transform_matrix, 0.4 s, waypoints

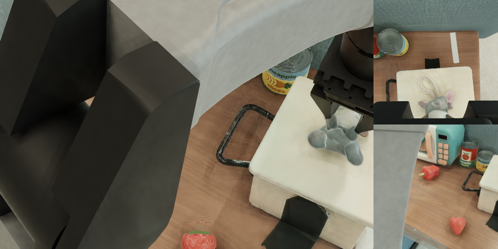R 373 -135 144, 34 -2 -94, -2 -100 1, 22. Camera 17 -151 606, 49 28 -83, 50 -87 0
matrix: 0.940 -0.015 0.342 0.373 -0.011 -1.000 -0.015 -0.135 0.342 0.011 -0.940 0.144; gripper: 0.022

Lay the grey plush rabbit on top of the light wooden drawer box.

matrix: 0.944 -0.007 0.330 0.371 -0.010 -1.000 0.007 -0.133 0.330 -0.010 -0.944 0.132; gripper: 0.011
